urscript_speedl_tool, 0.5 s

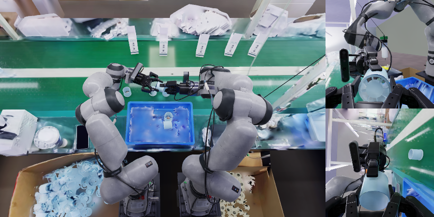R 5 992 663, -100 4 7, 5 100 8, 55. L -5 987 669, 92 0 -40, -40 8 -91, 63. Camera 1220, 1 89 46, 100 -1 0

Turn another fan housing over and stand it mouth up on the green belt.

speedl(in_tool([0.000, 0.000, 0.000, 0.00, 0.00, 0.00]), a=5) # right
rq_move(212) # right
speedl(in_tool([0.001, 0.000, -0.001, 0.02, -0.01, -0.02]), a=5) # left
rq_move(31) # left
